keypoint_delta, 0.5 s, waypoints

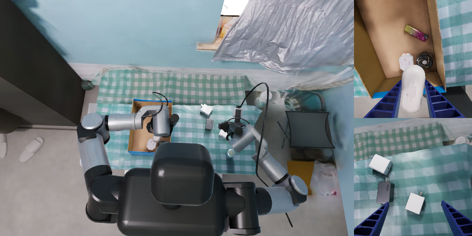R 294 1189 347, 1 84 54, 99 6 -11, 88. L -94 1154 285, -10 99 9, 96 12 -25, 39. Camera 1341, 0 95 31, 100 0 0

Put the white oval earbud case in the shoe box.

R488531500519510493502510471 L432515501432493514506498479
